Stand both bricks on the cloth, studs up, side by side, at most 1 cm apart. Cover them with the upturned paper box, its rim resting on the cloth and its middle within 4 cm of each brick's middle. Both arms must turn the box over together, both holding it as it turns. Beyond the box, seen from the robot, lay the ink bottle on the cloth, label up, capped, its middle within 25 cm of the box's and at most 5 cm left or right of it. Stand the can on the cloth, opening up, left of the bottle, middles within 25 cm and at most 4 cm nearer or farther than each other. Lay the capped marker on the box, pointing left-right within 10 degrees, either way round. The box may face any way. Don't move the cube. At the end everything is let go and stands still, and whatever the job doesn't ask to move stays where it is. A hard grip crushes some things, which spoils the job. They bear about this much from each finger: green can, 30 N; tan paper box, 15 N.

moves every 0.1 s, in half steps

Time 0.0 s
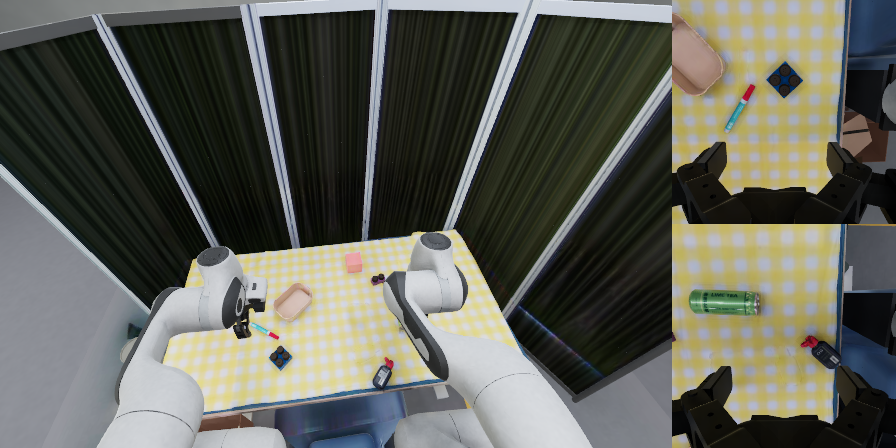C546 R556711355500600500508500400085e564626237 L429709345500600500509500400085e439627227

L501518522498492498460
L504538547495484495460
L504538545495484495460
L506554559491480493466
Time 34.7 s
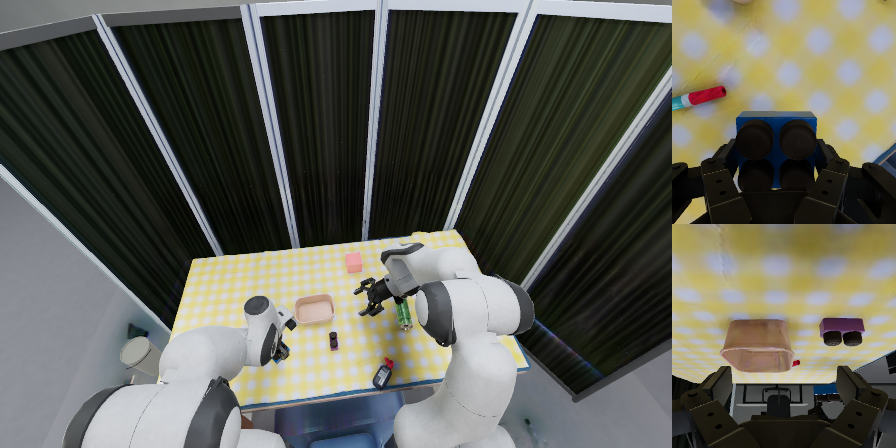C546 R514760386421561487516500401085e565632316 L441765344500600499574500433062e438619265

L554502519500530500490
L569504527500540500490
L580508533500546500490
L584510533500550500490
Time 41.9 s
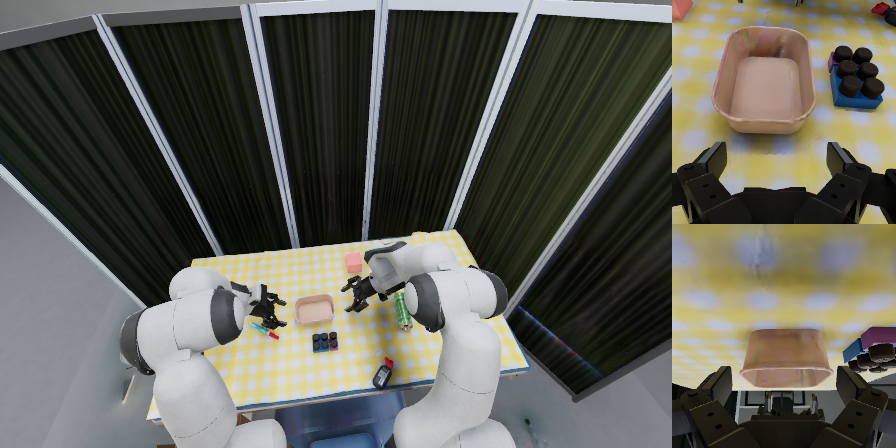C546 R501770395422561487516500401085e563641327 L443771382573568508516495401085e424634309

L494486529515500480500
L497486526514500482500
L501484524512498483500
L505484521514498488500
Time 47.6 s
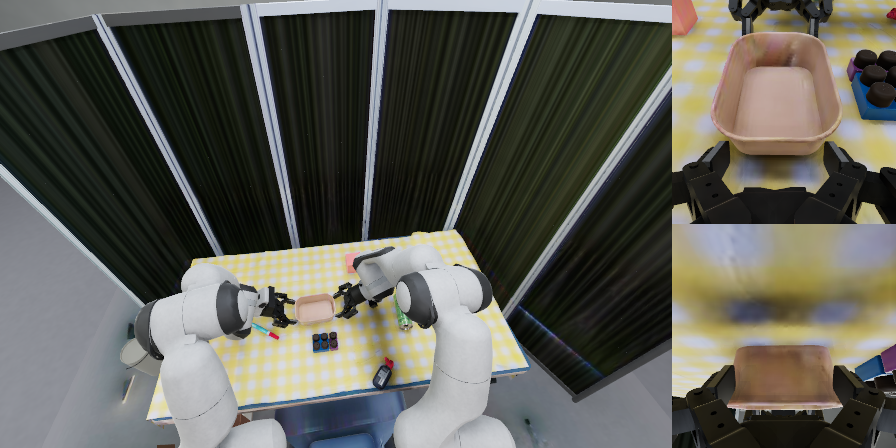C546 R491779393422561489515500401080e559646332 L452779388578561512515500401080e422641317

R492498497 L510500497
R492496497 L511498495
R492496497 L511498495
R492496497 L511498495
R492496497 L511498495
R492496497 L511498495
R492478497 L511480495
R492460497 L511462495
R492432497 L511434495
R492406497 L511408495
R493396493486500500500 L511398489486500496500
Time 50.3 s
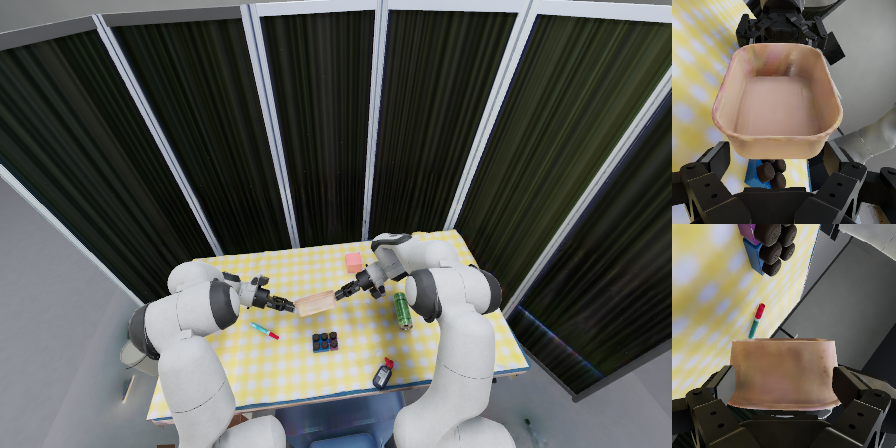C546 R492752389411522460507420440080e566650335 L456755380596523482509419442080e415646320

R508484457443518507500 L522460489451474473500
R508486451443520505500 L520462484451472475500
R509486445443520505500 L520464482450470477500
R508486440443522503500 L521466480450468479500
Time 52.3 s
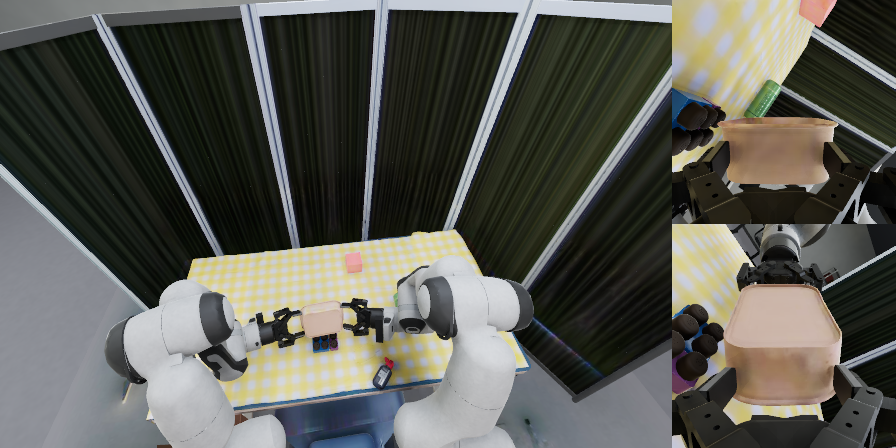C546 R498756372403517516495417555080e568634318 L465756366592516536493417556080e420632305

R507498444446514479500 L515498464448482509500
R507498446446512481500 L515500466446484509500
R507496446448510481500 L514500468446484509500
R506496450448508481500 L514502470446486509500
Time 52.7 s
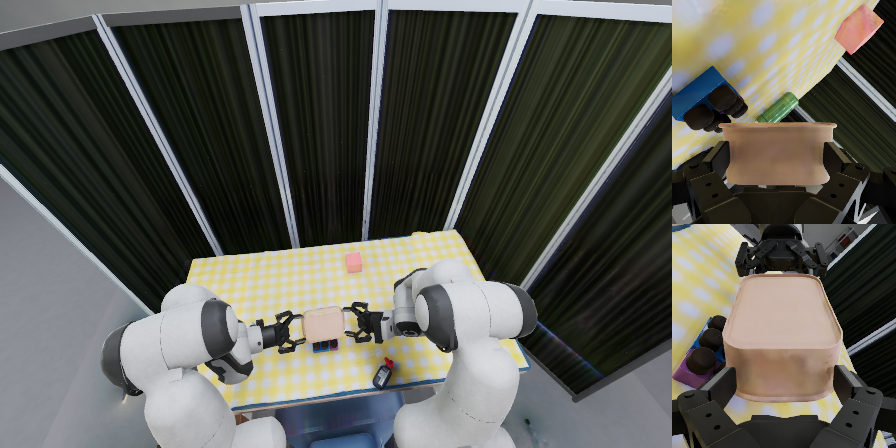C546 R500759368406531517492435575080e564630312 L466758362588530536492435576080e425628299

R506496454448508483500 L514502472448488509500
R503490460461506487500 L513496476463490505500
R501490462461502489500 L513496476463492505500
R501492460459500489500 L514496472459494503500
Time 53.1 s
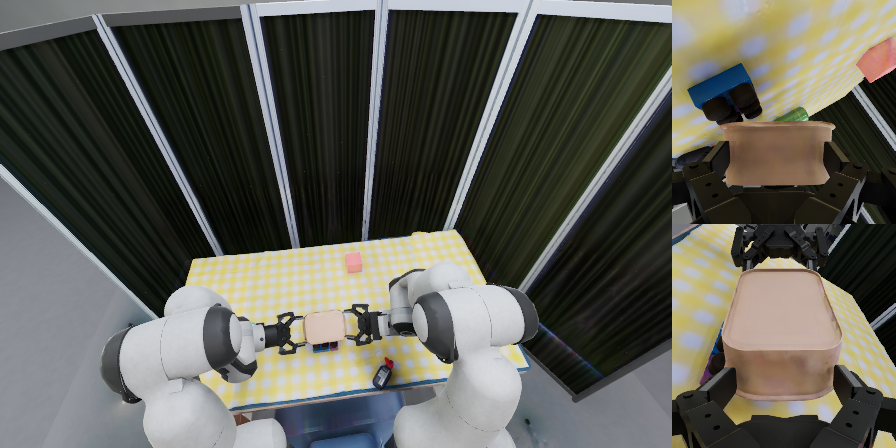C546 R501761366410541515492452587080e562627308 L466761361585541533490452587080e428626296

R501490462463498491500 L514496474465496504500
R501492464461498491500 L514494472461498503500
R500492466455498490500 L514492474455500502500
R498492467453496490500 L511492475454500500500
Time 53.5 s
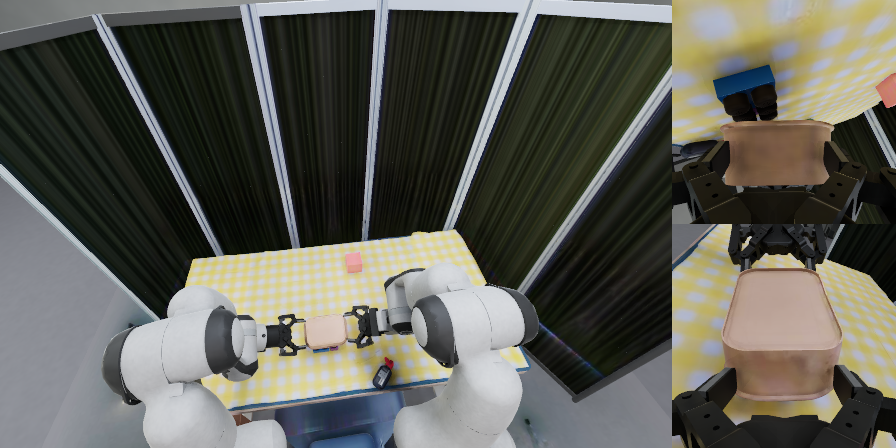C546 R502763363412547508492470595080e561627307 L467763359584548526488470595080e430625295

R497490473453496490500 L511490481454502500500
R497488479457496490500 L510488487460502499500
R498488482461496493500 L511488489462502499500
R498488484465496493500 L511490491468502500500
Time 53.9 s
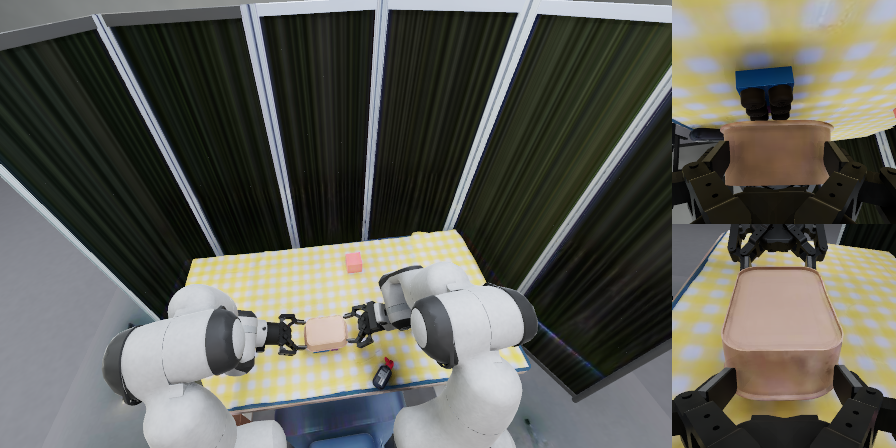C546 R502763362414551498491489599080e560627306 L467763358584551516488489599080e430625294

R498490484468496496500 L511490491470502498500
R498490484476496497500 L511492491480502497500
R496492483484496498500 L511492491486502498500
R496492483488494500500 L511494491490502497500
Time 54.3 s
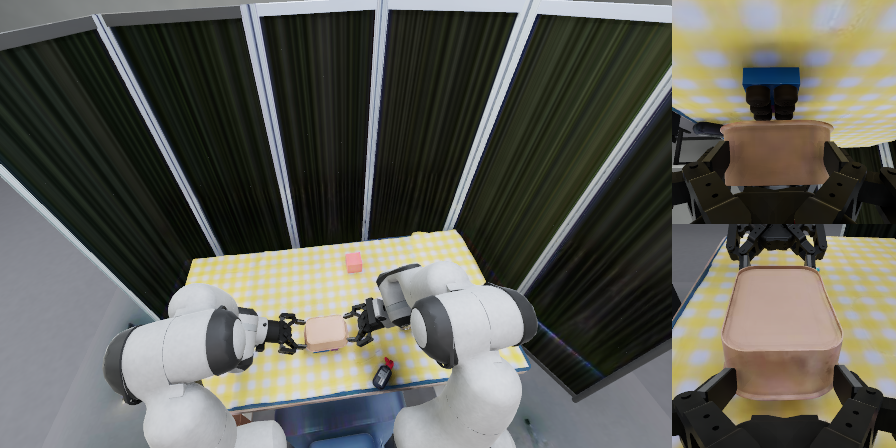C546 R502763362415552495492496600080e560627306 L467762358584553513487497599080e430625294

R498492484490494501500 L511494491492504497500
R498492484490494501500 L511494491492504497500
R498492486492496501500 L511492493494504497500
R498492486492496501500 L511492493494502497500
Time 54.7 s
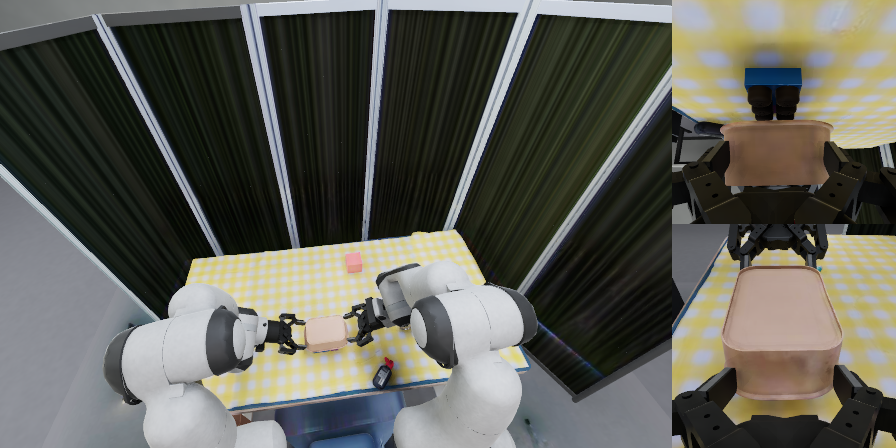C546 R502763362415553493491498600080e560627306 L467762357584553512488498599080e430625294

R496492485494496501500 L511492493494502497500
R498492488494496501500 L511492495
R496492487 L511492495
R496494487 L510492497
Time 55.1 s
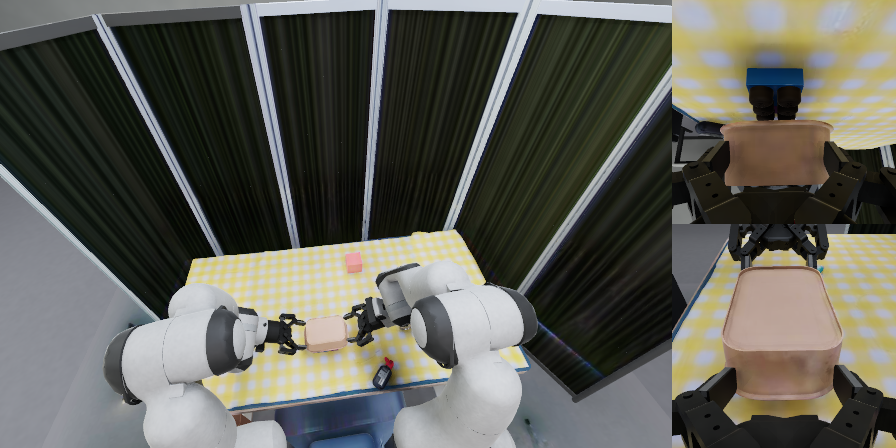C546 R502762361415553492490499600080e560627307 L467763357584553511488498599080e430625295

R496494487 L510492497
R496494487 L510492497
R496494487 L510492497
R496494487 L510492497
R496494487 L510492497
R496494487 L510492497
R498494488 L510492497
R498512488 L511510495
R498532488 L511530495
R498550486 L513548496
R498560488 L510556497
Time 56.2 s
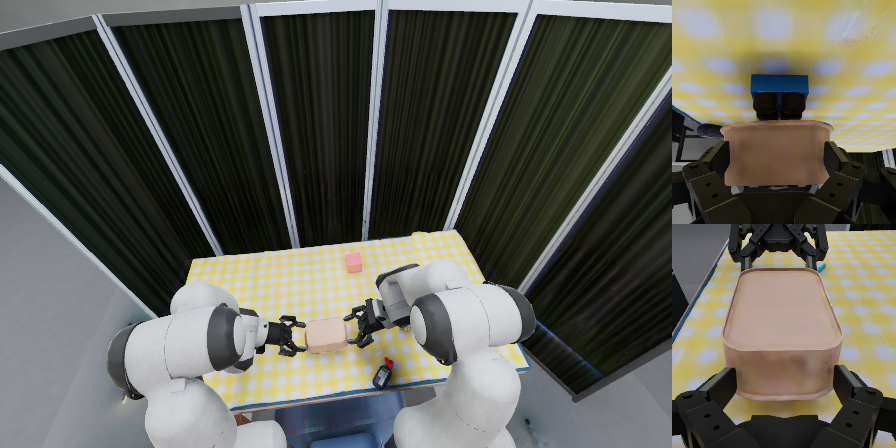C546 R502765360415553491491501600080e561628309 L467766356584553510488500599080e430627297

R497560494 L512554502
R496554498 L511548506
R496546501 L511538507
R496538501 L511530509
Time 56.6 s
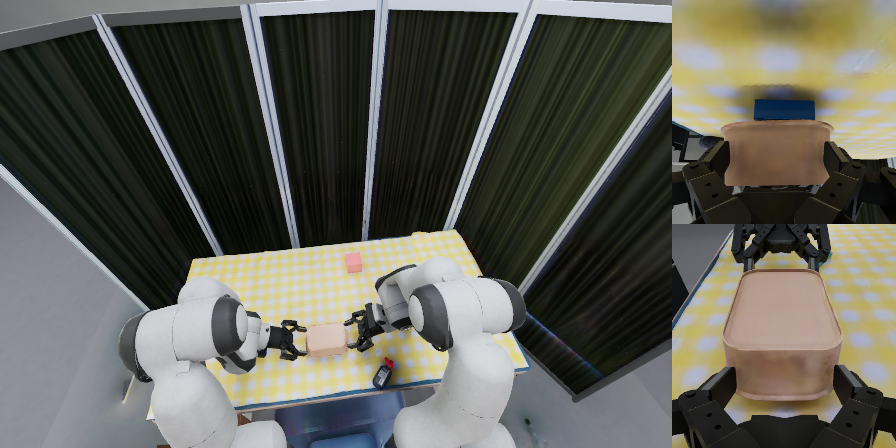C546 R502772359416552489489503599080e562632315 L467773355584553508489502599080e428630304

R496532501 L511524509
R496528501 L511520509
R496526501506500503500 L509518507
R496526501506500503500 L509518507
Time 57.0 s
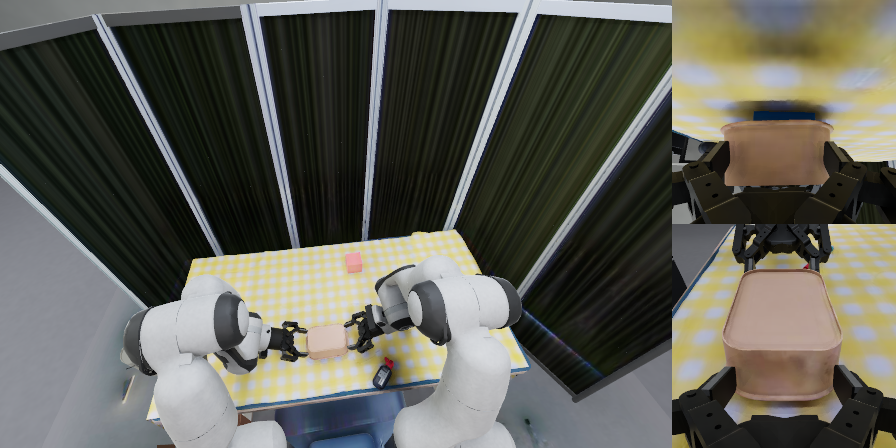C546 R502775359415552489489503599080e562634319 L467776355584553508489502599080e427633307

R496524501 L509516507
R496520501 L509512509
R496516503 L509508509
R496512503 L509504509
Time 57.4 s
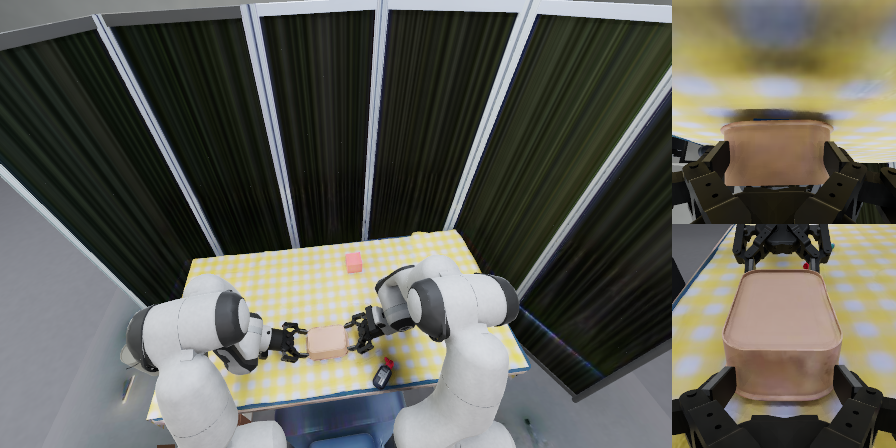C546 R502777359415552489489503599080e563635320 L467778355585553508489502599080e427634309

R496508503 L509500509
R496508501 L509500507
R496508501 L509500507
R496508501 L509500507
R496508501 L509500507
R496508501 L509500507
R496508499 L509500505
R496508499 L509500505
R496508499 L509500505
R496508499 L509500505
R496512499 L509504505
R496516499 L509508505
R496518499 L509510505
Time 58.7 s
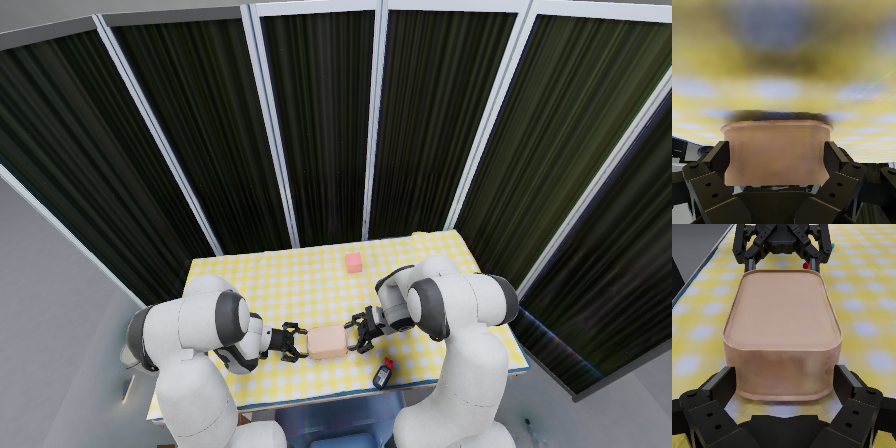C546 R502777359415552489489503599080e563635321 L467778355585553508489502599080e427634309

R496518501 L509512507
R496516501 L509508507
R496514501 L509506509
R500506502504502501505 L501502504504498499505
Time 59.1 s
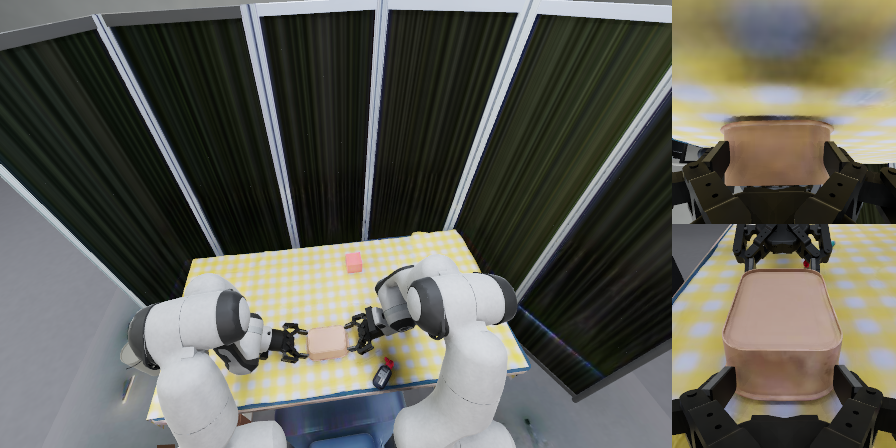C546 R503778359415552489489503599080e563636322 L467779355585553508489502599080e426635310

R506500503504502501505 L494502501504498499505
R522476505 L476476499504498499505
R541452507 L456450498
R571420513510500497500 L423418500507500509500
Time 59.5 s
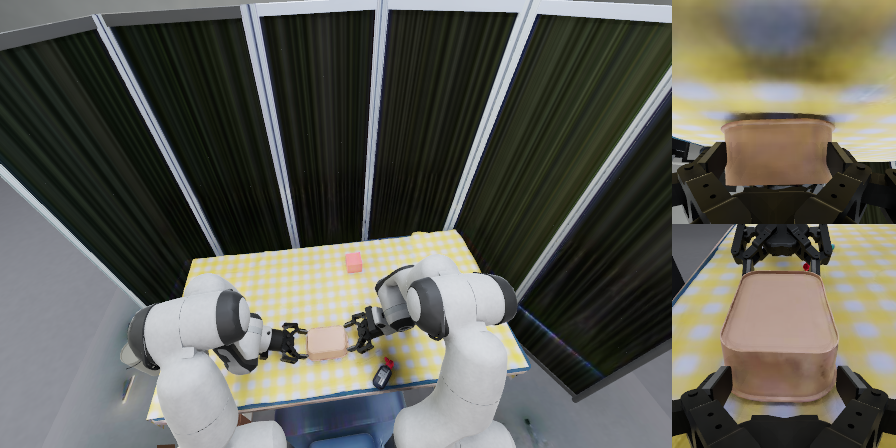C546 R503777360415551489488502599085e563635320 L467778355585552507491501600085e427634309

R599394515517496492500 L395390504510502517500
R613400513526492483500 L384394511512502532500
R614416507533488476500 L387406514515504540500
R601444497538484473500 L402438509516506546460
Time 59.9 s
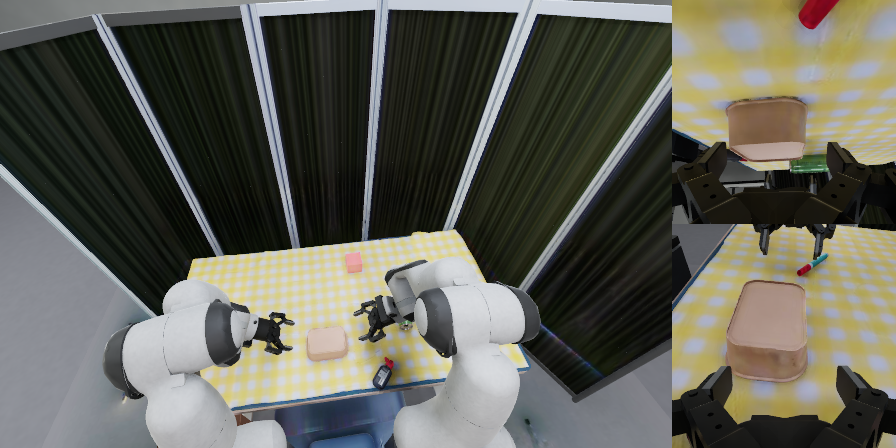C546 R514765366418557491482490598085e563628309 L453766359577563506498494600084e428627297

R588468491538480473500 L414464507516510550460
R580490490540478471500 L422484508513512552461
R578502492540476471500 L428494509511514552477
R577506494540474471500 L430496513509514552492
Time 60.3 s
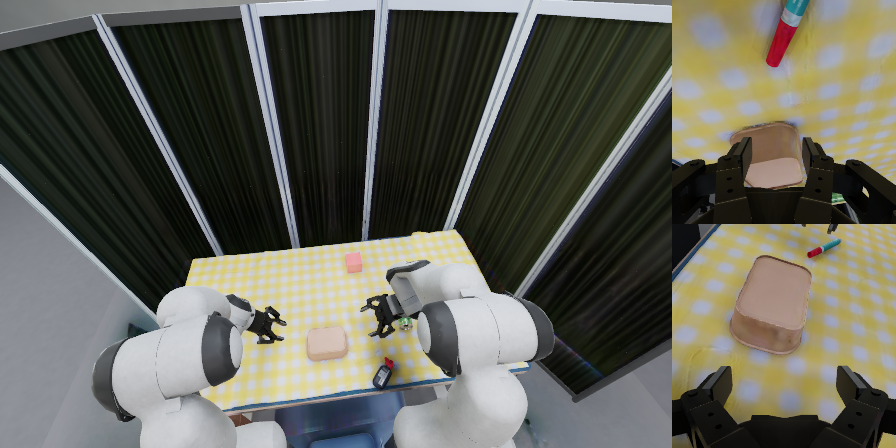C546 R522762367427568494470475592085e562624301 L443765362560580504510487599044e431623289

R577506496540472469500 L429494515509514552500
R575502498538470469500 L427490517510514550500
R575500498538470469500 L427488519510516550500
R573498497536468468500 L427488521508516549500
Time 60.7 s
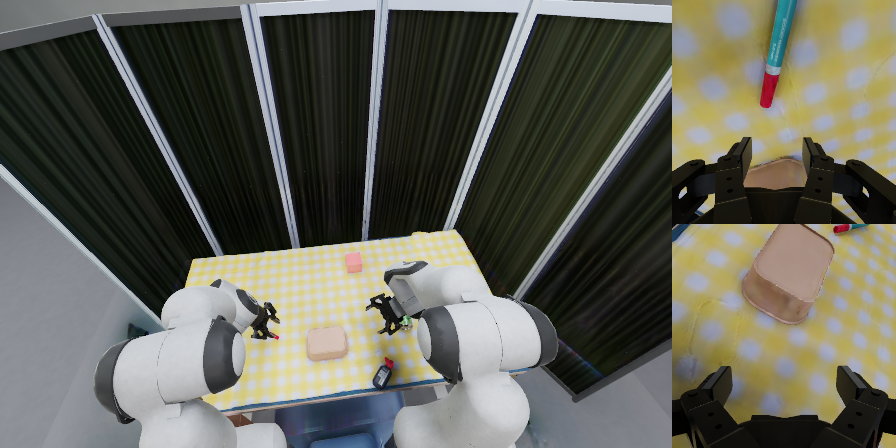C546 R529763370437578497453465581085e561623298 L434766365538593502526488596044e433622287

R573498497536468468500 L427488521506516549500
R573498495535468466500 L426488523506516547500
R573498495535466466500 L426486525504518547500
R573498495533466466500 L432488524503516541500
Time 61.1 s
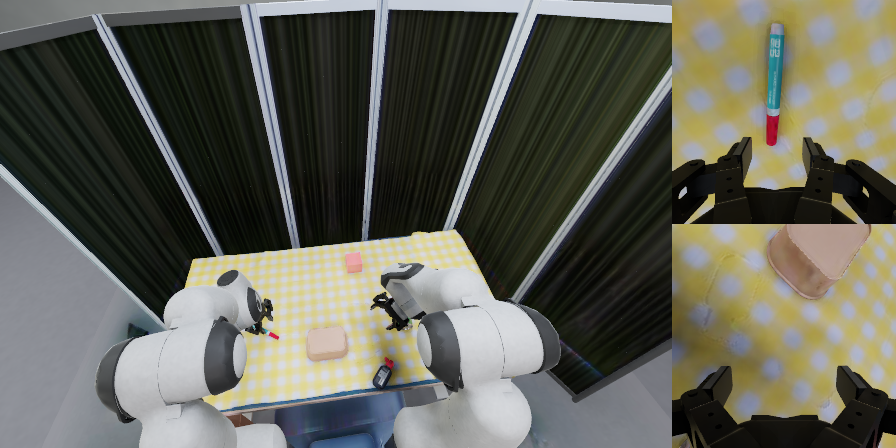C546 R536764373449586501436461566085e561622295 L426766368513599499541495591044e433622287

R573496495531464466500 L437490522503512537500
R573496495529464465500 L452492516503504525500
R573496497527462465500 L462496509502498512500
R573496497527462465500 L469498504503494506500
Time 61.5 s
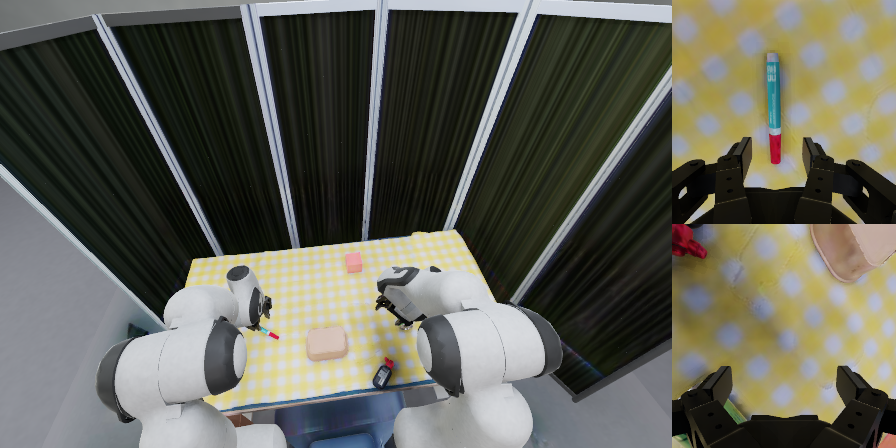C546 R544764375462593505420465548085e560622294 L423765371502600499547500588044e433622287

R571496497525462465500 L469500502501494504500
R571496497523462465500 L469500502501494504500
R571496495523462465500 L471500502501492504500
R571496497521460464500 L475500503502494502500
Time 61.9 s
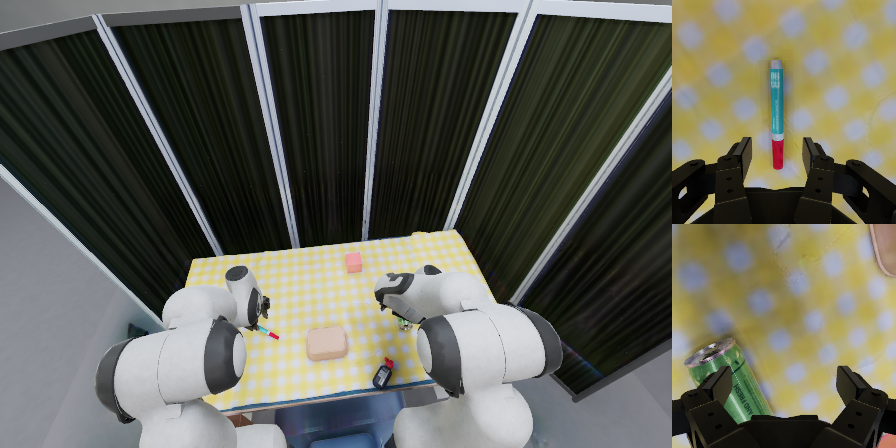C546 R551765378477597509407475528085e560622294 L420765371501600500546500589044e433622287

R569494495519462466500 L486500502
R558494491514472474500 L494500501
R558494491511476477500
R558494489509480479500
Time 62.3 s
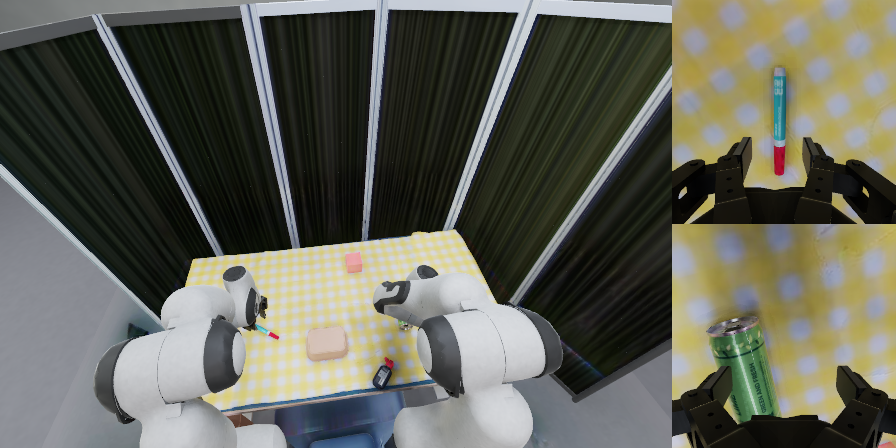C546 R555765380487598512402485511085e560622294 L419765371500600500544500590044e432623288

R560494492509482479500
R558494489509486481500
R554496489508488483500
R552496489506488483500
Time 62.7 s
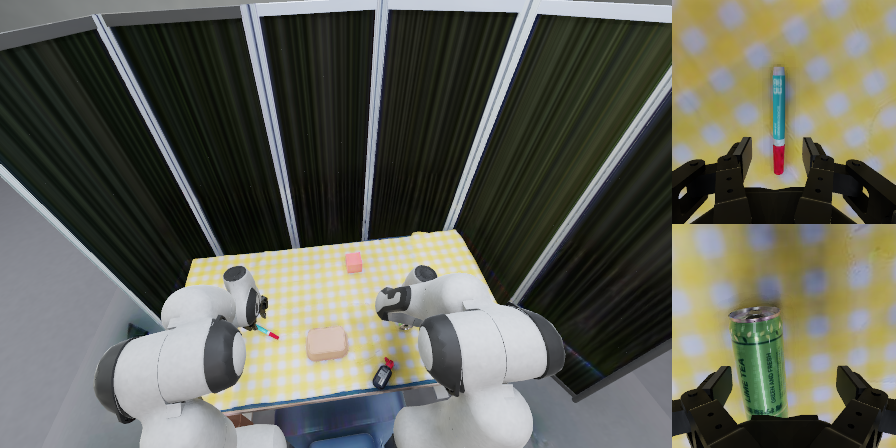C546 R558765381493599514400493501085e561622294 L419765371500600500545500589044e433623288

R552496491506488483500
R546496490506492487500
R540498487505498491500
R536498485503500494500
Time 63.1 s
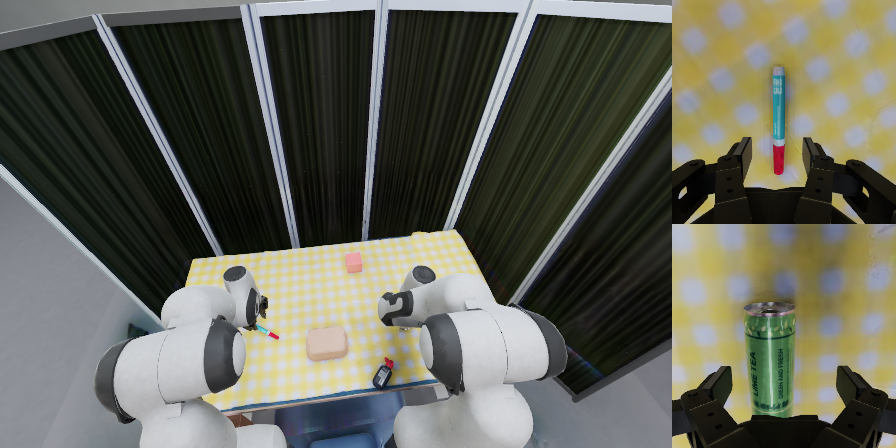C546 R561765381497599515400498495085e561622294 L419765371500600500545500589044e433623288

R532498484
R532498486
R532498486
R530498486
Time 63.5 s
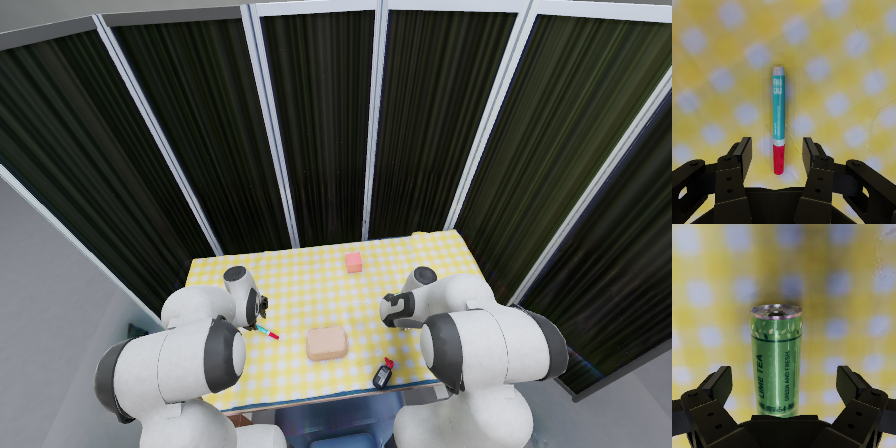C546 R563765381498599515400499495085e562622293 L419765371500600500545500589044e433623288

R520496488
R509494493
R501492496
R496492499
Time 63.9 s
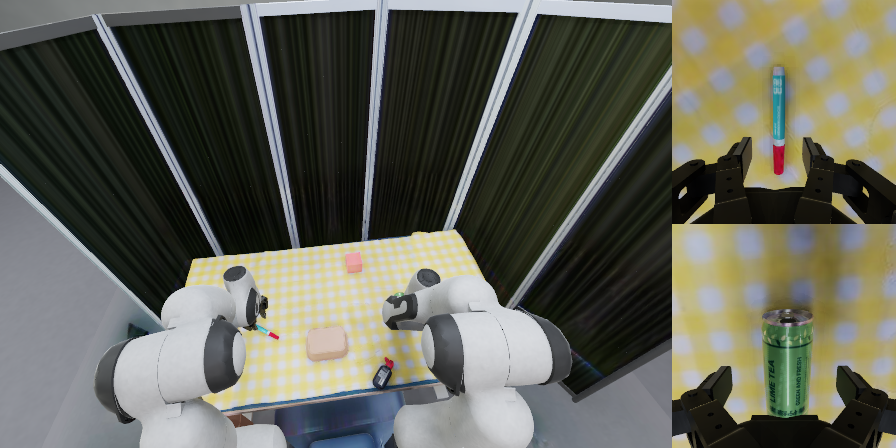C546 R565765379499599516400500496085e562621292 L419765371500600500545500589044e433623288

R496496499
R496498499
R496502499
R496504501
R496504501
R496502501
R496502501
R496502501
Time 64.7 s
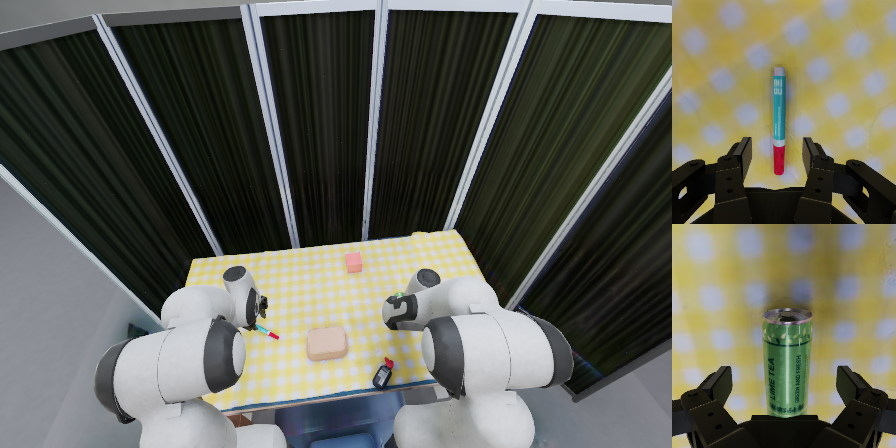C546 R565764379500599517400500496085e562621291 L419765371500600500544500590044e432623288

R498502502
R498502502
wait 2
L502530500
L504554501
L504556501
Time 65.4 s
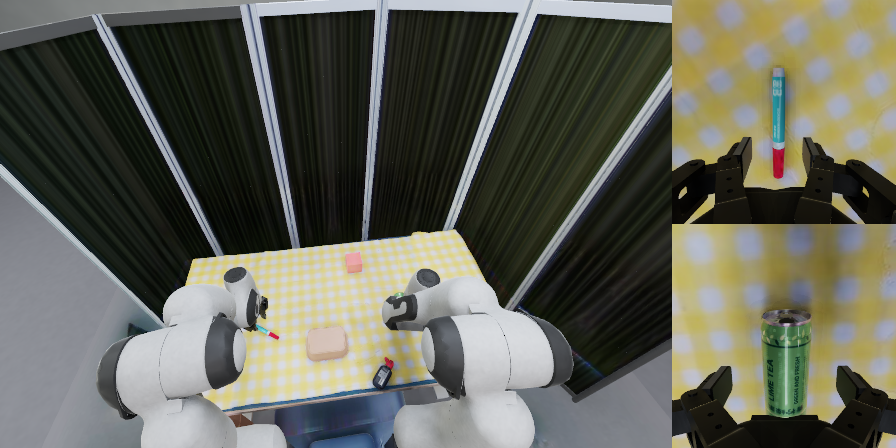C546 R565764379500599516400500496085e562621291 L419767371500600500544500590044e432623290

L504564499
L504558501
L504550502
L505542505
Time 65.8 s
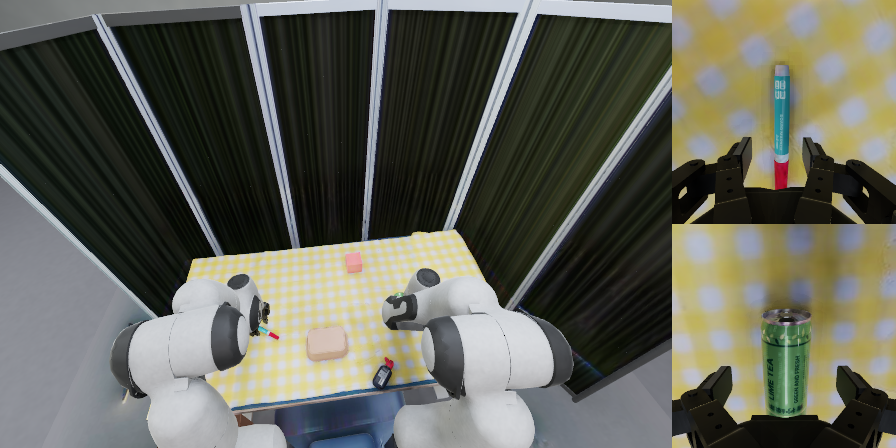C546 R565764379500599516400500496085e562621291 L419776370500600499544500590044e431626297

L505534507
L505526509
L505518509
L505516509
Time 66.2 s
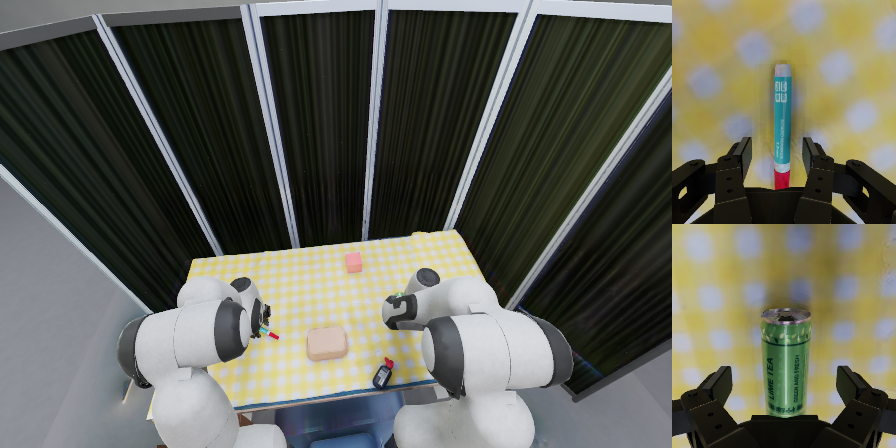C546 R565764379500599516400500496085e562621292 L419780370500600499544501590044e430628301

L505516509
L505518507
L505518507
L505514507
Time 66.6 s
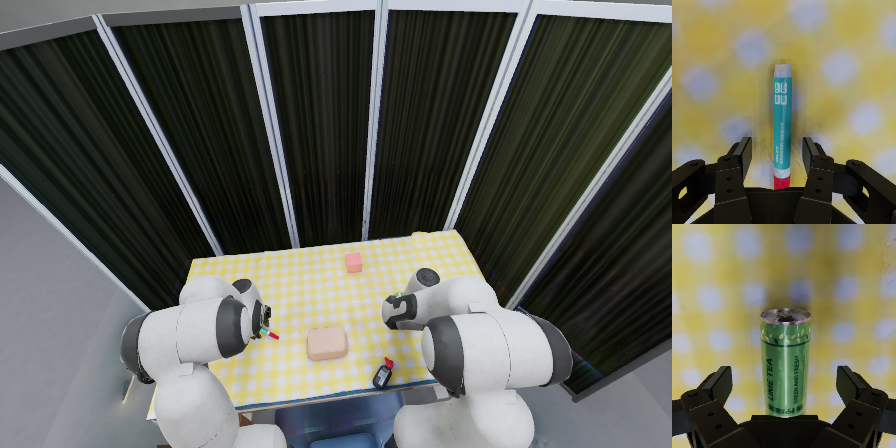C546 R565765379499599516400500496085e562621292 L419783370500600499544501590044e430629303

L505508507
L505504509
L505502509
L505500507
